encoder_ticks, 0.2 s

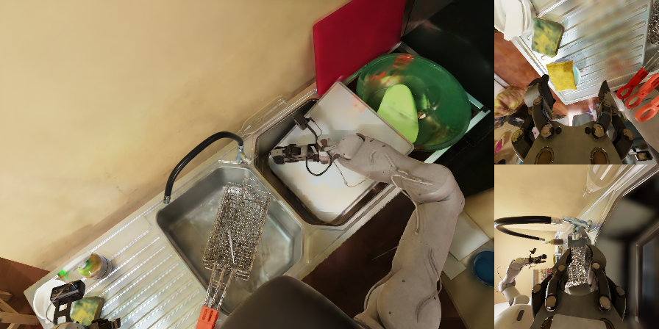R joints 9 -21 -45 -69 81 -40 37, 511 -377 228, 67 69 -27, 0 -36 -93, 24. L joints -72 -44 73 -111 -39 5 -52, 392 294 329, 13 -8 -99, -37 -93 3, 86. Camera 169 12 1305, 31 -25 -91, -63 -78 0
2155,1812,1535,1262,2968,1594,2466,24,1229,1550,2881,783,1600,2108,1452,86

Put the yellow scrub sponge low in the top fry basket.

2155,1812,1535,1262,2968,1594,2466,24,1206,1580,2911,776,1619,2116,1434,87
